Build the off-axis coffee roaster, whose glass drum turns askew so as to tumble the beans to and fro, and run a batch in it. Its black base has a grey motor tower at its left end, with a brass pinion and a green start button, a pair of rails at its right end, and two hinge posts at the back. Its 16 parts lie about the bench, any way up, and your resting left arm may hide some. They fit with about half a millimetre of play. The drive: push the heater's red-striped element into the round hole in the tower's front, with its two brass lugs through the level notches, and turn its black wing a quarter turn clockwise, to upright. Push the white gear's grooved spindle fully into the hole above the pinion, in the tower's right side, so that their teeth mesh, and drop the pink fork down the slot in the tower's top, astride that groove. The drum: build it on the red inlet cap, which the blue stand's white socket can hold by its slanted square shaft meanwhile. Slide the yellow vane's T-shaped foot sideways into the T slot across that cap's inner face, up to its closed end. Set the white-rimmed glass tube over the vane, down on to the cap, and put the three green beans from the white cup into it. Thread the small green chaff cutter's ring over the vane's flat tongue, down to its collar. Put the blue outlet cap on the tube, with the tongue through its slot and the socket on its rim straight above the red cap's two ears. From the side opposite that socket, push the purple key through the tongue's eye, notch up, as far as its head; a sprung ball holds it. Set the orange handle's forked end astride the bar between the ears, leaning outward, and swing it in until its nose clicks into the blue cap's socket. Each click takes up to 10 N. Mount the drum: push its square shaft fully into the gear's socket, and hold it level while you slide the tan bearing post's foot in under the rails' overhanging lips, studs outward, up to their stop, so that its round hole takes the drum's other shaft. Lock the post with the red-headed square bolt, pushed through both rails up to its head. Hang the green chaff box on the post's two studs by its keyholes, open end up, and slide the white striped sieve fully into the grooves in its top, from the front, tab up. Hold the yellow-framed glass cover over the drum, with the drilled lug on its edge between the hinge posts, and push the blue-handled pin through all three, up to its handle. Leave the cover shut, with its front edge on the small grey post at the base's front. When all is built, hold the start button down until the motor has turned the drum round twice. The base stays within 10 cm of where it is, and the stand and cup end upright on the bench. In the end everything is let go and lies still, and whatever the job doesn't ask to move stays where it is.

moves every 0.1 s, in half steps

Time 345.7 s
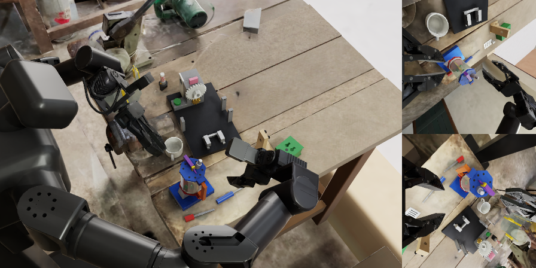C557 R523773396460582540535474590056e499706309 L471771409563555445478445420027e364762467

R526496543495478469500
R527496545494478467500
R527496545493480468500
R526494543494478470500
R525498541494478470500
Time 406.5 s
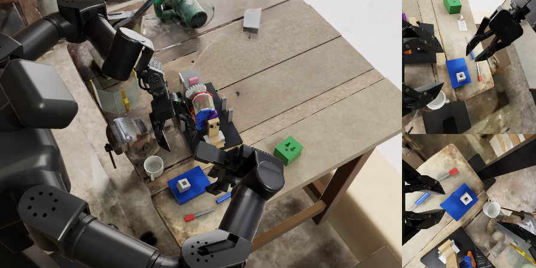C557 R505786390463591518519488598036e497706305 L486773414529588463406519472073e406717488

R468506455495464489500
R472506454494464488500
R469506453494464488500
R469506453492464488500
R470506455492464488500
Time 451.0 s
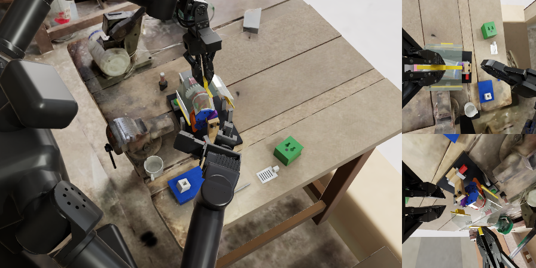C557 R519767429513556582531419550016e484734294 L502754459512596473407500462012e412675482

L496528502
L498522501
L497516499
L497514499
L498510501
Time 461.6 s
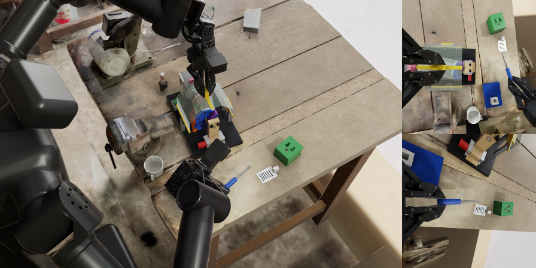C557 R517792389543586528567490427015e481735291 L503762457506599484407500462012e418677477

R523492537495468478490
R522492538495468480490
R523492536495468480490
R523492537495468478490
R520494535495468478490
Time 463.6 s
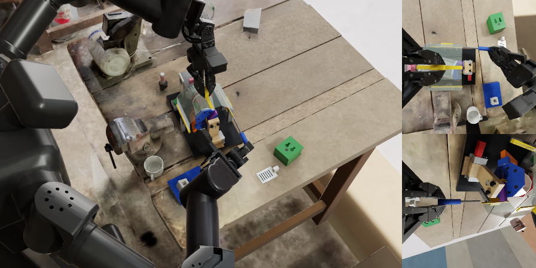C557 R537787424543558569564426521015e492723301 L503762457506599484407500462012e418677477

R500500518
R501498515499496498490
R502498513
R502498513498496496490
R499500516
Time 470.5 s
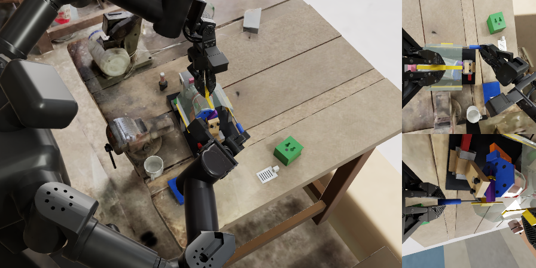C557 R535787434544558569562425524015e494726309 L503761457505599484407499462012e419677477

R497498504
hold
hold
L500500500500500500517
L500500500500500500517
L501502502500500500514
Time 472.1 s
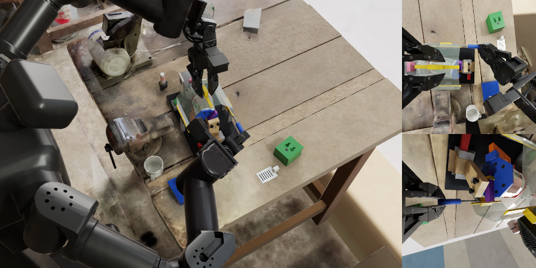C557 R535787434543558569562425524015e494726309 L503761456504598483407498462027e419677476

L500504504
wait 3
R499500503
R498500505
R497500508
R497502508
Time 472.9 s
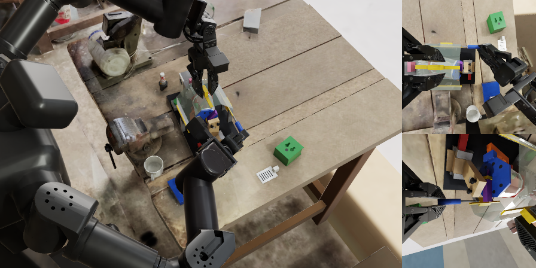C557 R534787435543558569562425524015e494726310 L503761456504599484408498462027e419677476

R499502507
R499502507
R499504507
R500504504
R500504504
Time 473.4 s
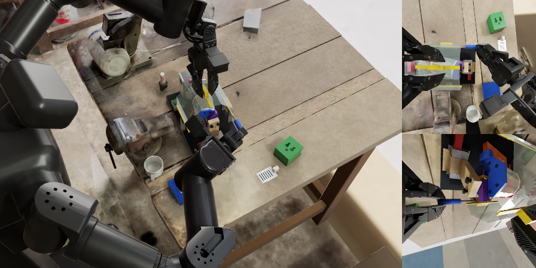C557 R533786437543557570562425524015e494727312 L503761456504599484408498462027e419677476

R500504504
R499502507
R500502504
R500504504
R501504506
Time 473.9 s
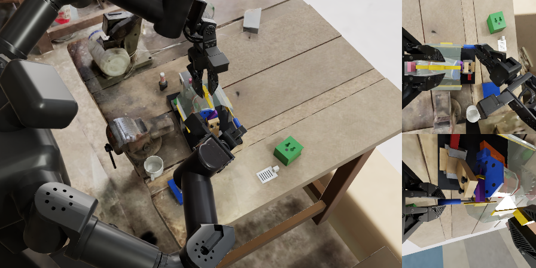C557 R533787439543557570562425524015e494727313 L503761456504599484408498462027e419677476

R500502504
hold
R504502498
R504502498
R504502498
R504502498
R504502498
R504502498
R504502498
R503502496
R503502496
R503502496
R503502496
R501502502
R499502507
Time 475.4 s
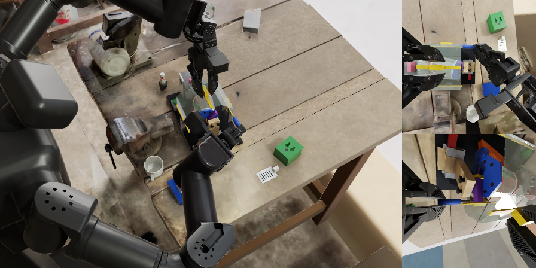C557 R532787440543558569562425524015e495727314 L503761456504599484408498462027e419677476

R497502508
R497500508
R496500506
R496500506
R497500508
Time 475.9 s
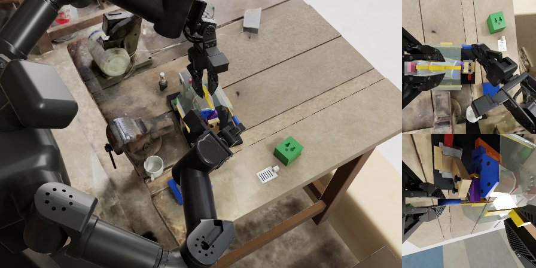C557 R532787441543558569562425524015e495728316 L503761456504599484408498462027e419677476

R497500508
R498500505
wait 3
R499500503
hold
R499500503
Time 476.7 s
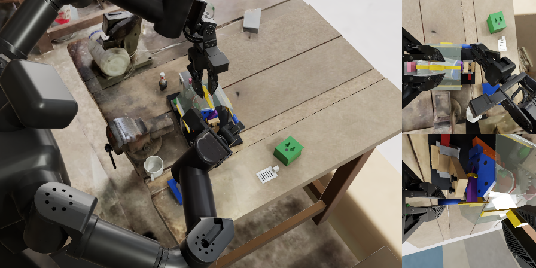C557 R531787443543558569562425524015e495728317 L503761456504599484408498462027e419677476

R500500504501498502490
R498502505
R497502504503502501490
R496500502500502500490
R496498502
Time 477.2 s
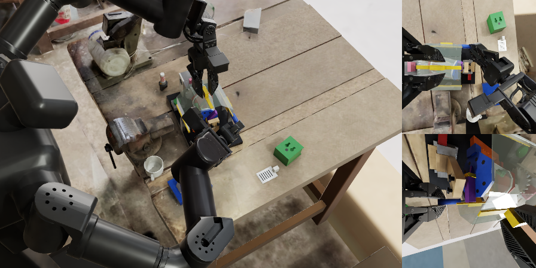C557 R531787444543558570562425523015e495728318 L503761456504599484408498462027e419677476

R497498504
R498498505499498498490
R498500505
R498500505
hold
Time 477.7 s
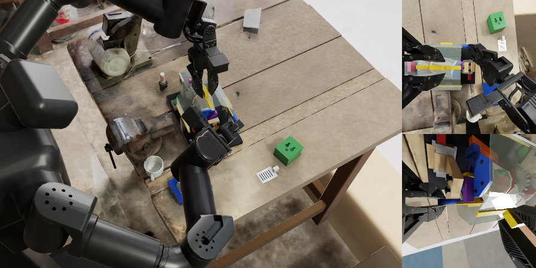C557 R531787444543558569562425524015e495728319 L503761456504599484408498462027e419677476

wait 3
R499500503
R497500504
R497500504
R498500505
R496500506503500501490
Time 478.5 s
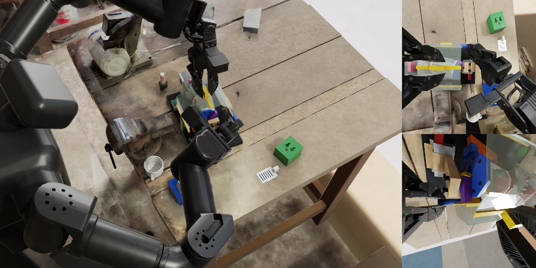C557 R531787445543558570562425524015e495728320 L503761456504599484408498462027e419677476

R497500504
R497500504501502502490
R496500506
R496500506
R498500505
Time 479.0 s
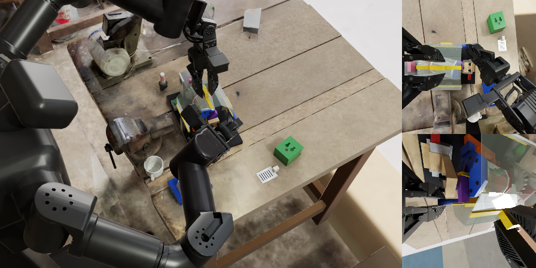C557 R530787446543558569562425523015e495729321 L503761456504599484408498462027e419677476

R497500504
R497498504
R497498504
R497498504
R497498504
R497498504
R497498504
R497498504
R497498504
R497498504
R497498504
R497498504
R497498504
R497498504500498500517
R497498504500498500517
R496500502500500500514
R493506499499500503505
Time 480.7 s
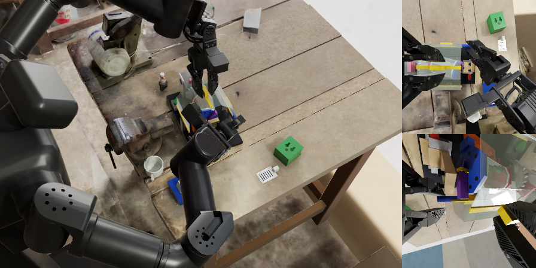C557 R531785447544556570561424523030e495729321 L503761456504599484408498462027e419677476

R490510498
R490510498
R490510498
R490510498
R490510498
R492510497
R493508499
R495506498
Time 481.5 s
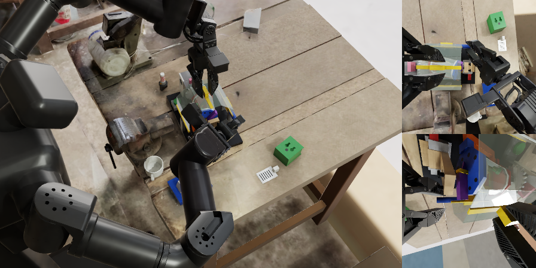C557 R530786447543557570562425523030e495729321 L503761456504599484408498462027e419677476

R496506497
R496506497
R496506497
R496506497
R496504497
R499504498
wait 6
R494492488 L499486503
R486482476 L498474505
R492474462506506504500 L500456513
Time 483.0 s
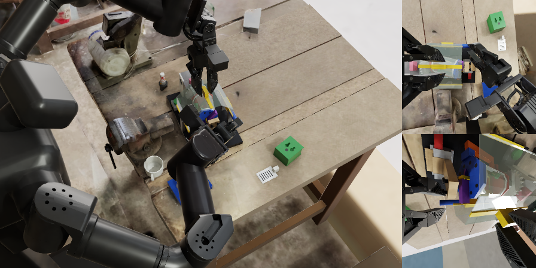C557 R528786444543558569562426524030e495728319 L503760457504599483408497462027e419676476

R500468455512514510500 L501444520500496500500
R520486461517522516500 L503448541499482503500
R534496474521524519500 L505456558498472505500
R541508475519526520540 L505470563497468508500
R545506477519528520540 L504476561496468511500
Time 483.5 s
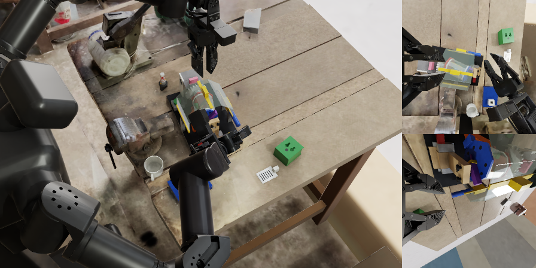C557 R534783436548554569576435498049e491733310 L503749469501598482417491445027e419673475

R543506478522528520540 L504488534498482505500
R542506481522526520523 L503500510
R543510478520526521512
R543508478522528520500
R543508478521528519500
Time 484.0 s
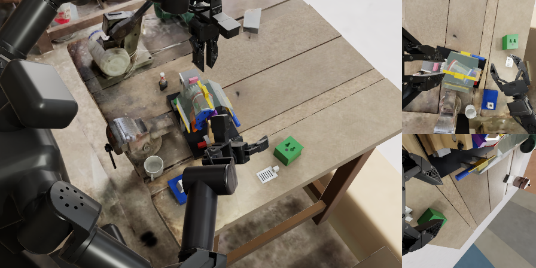C557 R545785431555551567582453468082e486740308 L503748472501598482420490441027e420673474

R541510479519526520500
R542508481522526520500 Le502510504
R544506480522528520500e476534505 Le502510504
R543508478520528521500e476534510
R541508479520528521500
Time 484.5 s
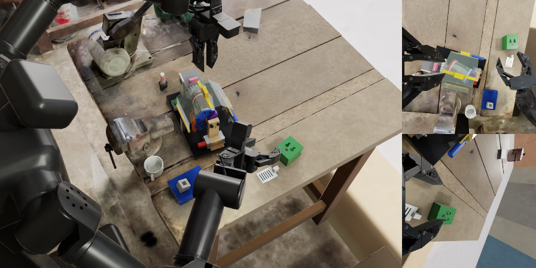C557 R555787426561550562578477442082e482747309 L503748471501598481420490441027e420674475

R543508478521528519500
R539508480521524519500
R524508486513516512500
R524506495505510506500
R520508503505508506500
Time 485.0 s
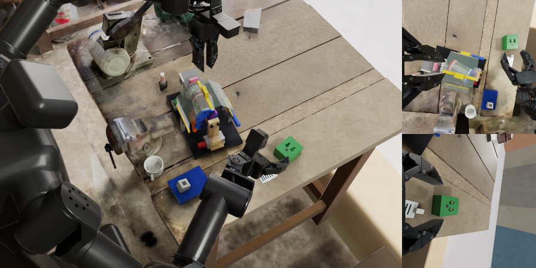C557 R562790423564550558570493429082e479751312 L503748471501598481420490441027e420674475

R522502504506508504500
R518500504506506504500
R518500504504504503500
R518500504504504503500
R518498504504504503500
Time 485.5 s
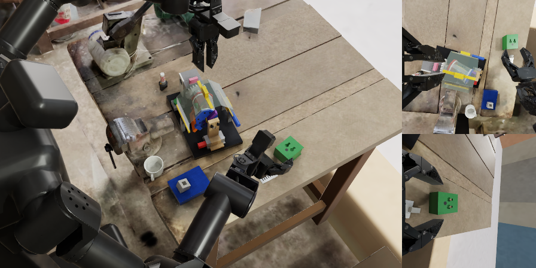C557 R566792424565551557567498426082e479751315 L503748471501598481420490441027e420674475

R515498504504504503500
R511494504
R505494502
R504494500
R504494500
R504494500
R503494501
R503494501
R503496501
R503496501
R503496501
R503496501
R501496502
R501496502
hold
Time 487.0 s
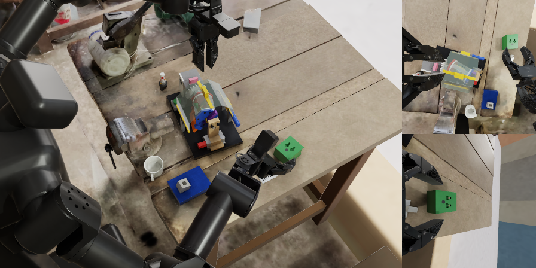C557 R567792424565550557566500425082e479751317 L503748471501598481420490441027e420674475

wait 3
R508504507
R514510511
R513514513
R510514511
R506508508
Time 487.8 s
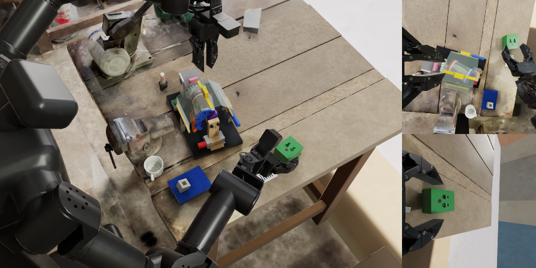C557 R571793426565550557566500424082e480751320 L503748471501598481420490441027e420674475

R506508508
R507508510
R505510511
R507510510
R503508505500500500460
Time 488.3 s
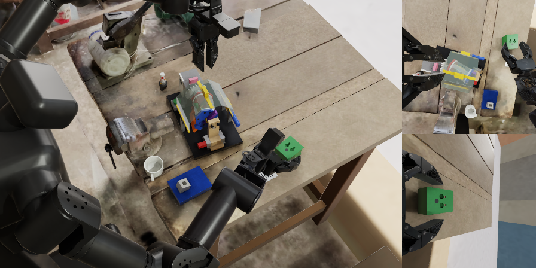C557 R573795428565550557566500424078e481751323 L503748471501598481420490441027e420674475

R499504503500500500460
R498504501500500500460
R497504499500500500460
R497504499498500501460
R497504499498500501460
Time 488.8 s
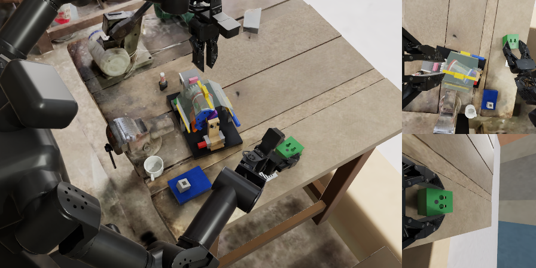C557 R573795428566550557565500424060e481751323 L503748471501598481420490441027e420674475

R497504499
R497504499
R497504499
R497504499
R498504501
R498504501
R498504501
R498504501
R498504501
R497504499
R497504499
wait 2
L502498490488490504540
L503496479475480508540
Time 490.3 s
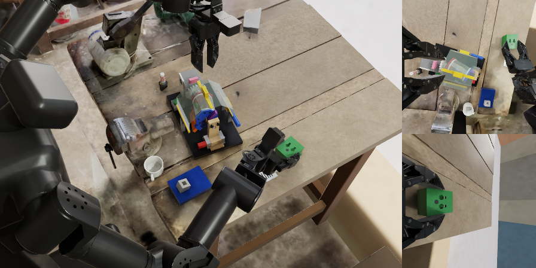C557 R573795428566550556565500424060e481751323 L503747470500597476423484438046e421675474

R498486501 L505496475471476508536
R498468501 L505498475472476507518
R493442499500496491490 L505496475472476507508
R490416498499494480490 L505496475471476508500
R492444497500496487490 L504500485482486505500
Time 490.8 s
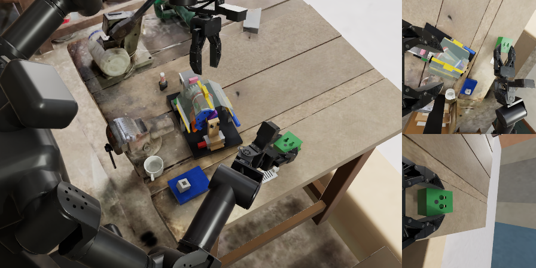C557 R570786428567548557567494426060e481749319 L503746464501588452439463430073e424681473

R479458499497490481490 L504500485484486504500
R466458495494486470490 L504494478476480505500
R454454498494482465490 L504496478471476508500
R450460498492482466490 L505498475471476508500
R452460498492482466490 L505498475471476508500
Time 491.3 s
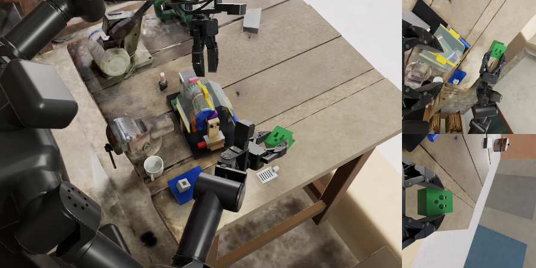C557 R561778427569535563572474436060e480749309 L504745459506577436454446430073e426685472

R452458498494482465490 L505496475472476507500
R452460498492482466490 L504496478472474507500
R452460498492482466490 L503494479471476508500
R452456498494482465490 L503496480471476508500
R452460498492482466490 L504498478471476508500
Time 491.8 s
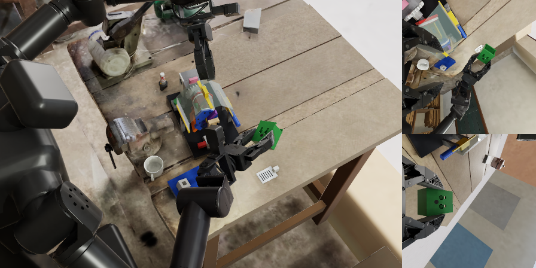C557 R548767426566517573567444452060e479744298 L505743452518557420475424440073e424691475

R452460498492482466490 L503494479471474508500
R453456499494482465490e495484469 L503494480471474508500
R453454499494482465490e495482469 L502494481470476506500
R452460498493482468490 L503498479470476506500
R453460497492482466490 L501496479469476509500
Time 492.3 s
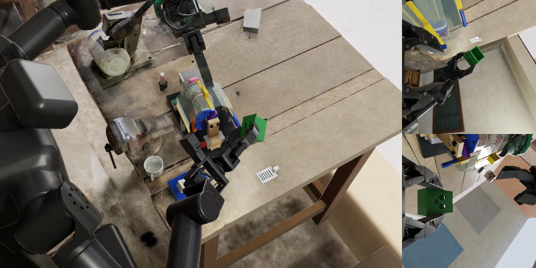C557 R535759426557505582553422467060e479739290 L507741445534537413492409459073e417700483

R453456497494482465490 L499498480469476509500
R452454498494482465490 L500500482469476509500
R452456498492482466490 L499504485469476509500
R453454499492482466490 L496508484471476510500e422546537
R454452498494482465490 L495510480471476510500e421536533
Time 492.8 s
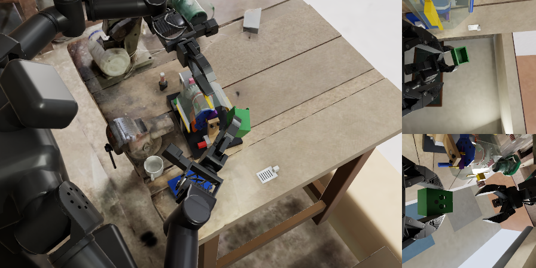C557 R524751425545497589533408480060e479732284 L509737441550517415503402483073e404713491

R453454499494482465490 L489516488484488508500
R455458500493484468490 L488514495496498504500
R471468501496488479490
R479474511500494487490
R480480517499496489490
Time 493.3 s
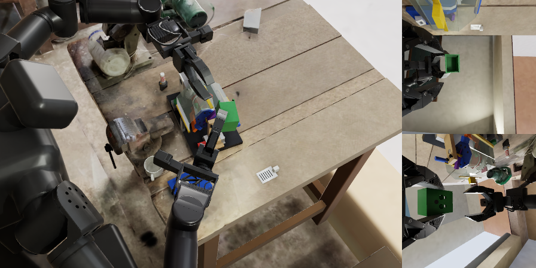C557 R514744426533493594513401489060e479728281 L507739439554513417508401490073e398716493

R477480521501494493490
R484480517502496495490
R487482513502498495490
R486482512502498495490
R488482513500498496490
